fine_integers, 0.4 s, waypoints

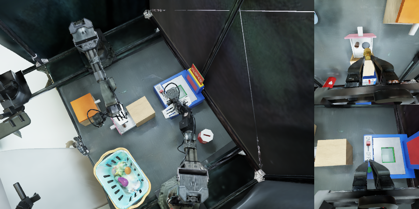R 201 -33 126, 1 67 -74, 100 0 1, 0. L -47 33 125, 1 3 -100, -6 100 3, 18. Camera -33 -301 1193, 15 26 -95, 86 -50 0
20125,-3329,12606,-17901,-17964,-7001,0,-4692,3254,12535,-893,31340,423,1809

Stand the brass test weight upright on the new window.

20192,-5900,11790,-17368,-17010,-7824,0,-1383,3521,18635,-880,31392,31,1162
